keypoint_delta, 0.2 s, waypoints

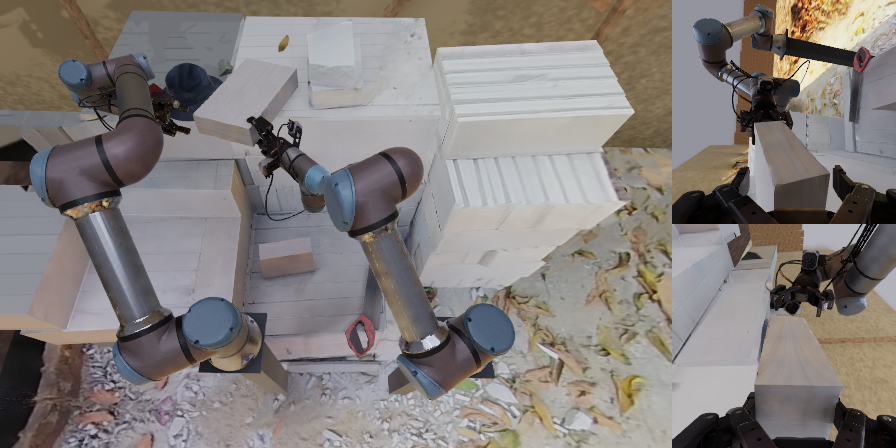R -244 847 818, -71 5 70, -1 -100 7, 74. L -441 835 835, 96 25 -10, -25 97 -4, 88. Camera 1537, 2 87 49, 100 -2 0

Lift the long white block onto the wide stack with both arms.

R500501500500459503500539497 L499513521507492499499490500
